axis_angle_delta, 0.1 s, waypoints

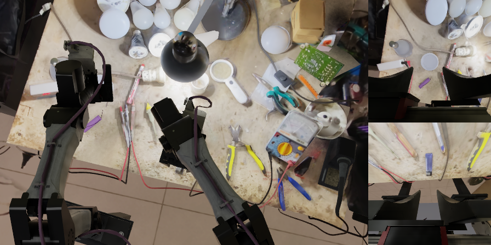R 225 42 94, -1 -2 -100, 0 -100 2, 47. L 366 335 119, 68 19 -71, 26 -96 0, 87. Camera 122 0 1154, 20 6 -98, 29 -96 0

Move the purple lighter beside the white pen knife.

right position: -0.1 -0.2 0.6; rotation: 0.49 -0.85 -0.20 0.5; gripper: 4.8
left position: 0.0 0.0 0.0; rotation: -0.72 0.60 -0.33 0.6; gripper: 8.7
